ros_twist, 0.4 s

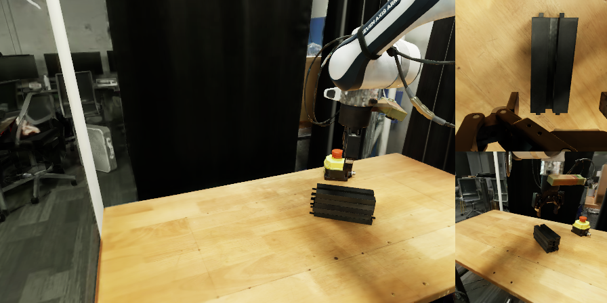R 523 -168 156, 3 2 -100, -62 79 0, 84. Camera 88 495 480, 79 -51 -35, -55 -83 -3

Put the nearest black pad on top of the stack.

twist: {linear: {x: 0.000, y: -0.001, z: -0.002}, angular: {x: -0.01, y: 0.01, z: 0.01}}
gripper: {position: 0.084}
